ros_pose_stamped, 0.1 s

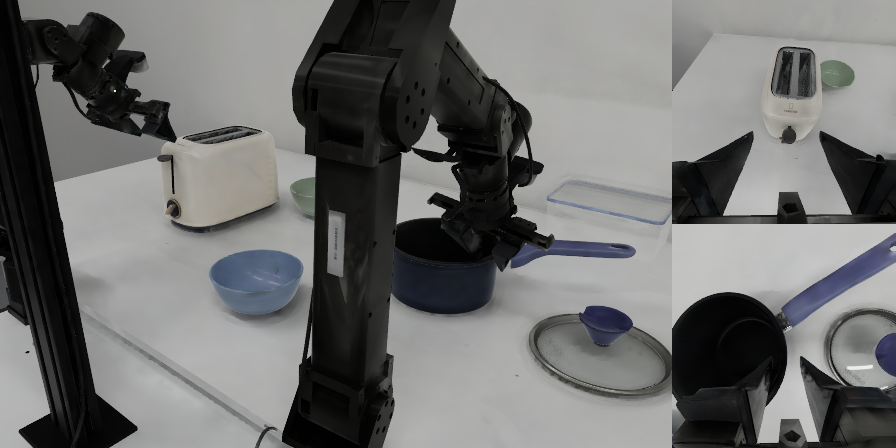R 384 -262 86, 45 6 -89, -8 -99 -10, 36. L 260 330 192, 70 8 -70, 12 -99 0, 87. Camera -300 -555 433, 71 59 -38, 64 -77 0
right_pose: {position: {x: 0.3836, y: -0.2620, z: 0.0860}, orientation: {x: -0.971, y: 0.049, z: -0.229, w: 0.041}}
right_gripper: {position: 0.0356}
left_pose: {position: {x: 0.2604, y: 0.3299, z: 0.1925}, orientation: {x: -0.922, y: -0.055, z: -0.384, w: 0.022}}
left_gripper: {position: 0.0873}

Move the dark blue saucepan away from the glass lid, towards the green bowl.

right_pose: {position: {x: 0.3876, y: -0.2621, z: 0.0771}, orientation: {x: -0.971, y: 0.048, z: -0.229, w: 0.041}}
right_gripper: {position: 0.0343}
left_pose: {position: {x: 0.2603, y: 0.3296, z: 0.1922}, orientation: {x: -0.922, y: -0.055, z: -0.384, w: 0.021}}
left_gripper: {position: 0.0878}
